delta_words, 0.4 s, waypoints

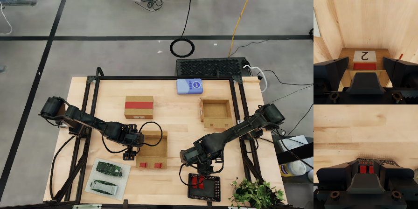R 180 935 127, 1 99 -14, 100 -1 -2, 25. L -133 1005 219, 28 96 -1, 3 0 100, 68. Camera 1059, -2 91 41, 100 2 0

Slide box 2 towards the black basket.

R right 1 down 1 tipaway 0 close 1 L right 80 ccw 4 tipright 16 close 1
